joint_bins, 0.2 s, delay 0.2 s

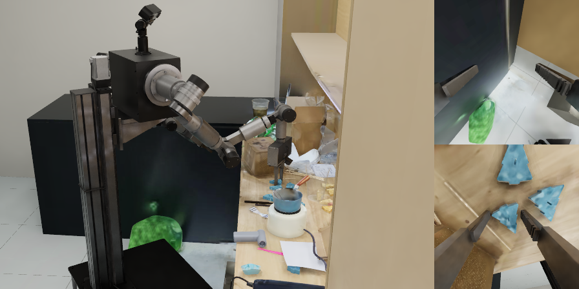R joints 137 -100 -69 -74 -24 115 41, 525 -322 14, 0 0 -100, -87 -50 0, 50. L joints -80 -88 103 -100 16 45 -22, 590 401 -86, 72 2 -69, 3 -100 0, 92. Torso joints 620. Base. Head -39 39. Camera -662 -1771 852, 49 80 -34, 85 -52 0

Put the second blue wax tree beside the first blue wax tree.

130 128 127 126 128 132 128 141 128 128 128 128 128 128 128 255 128 128 128 128 128 128
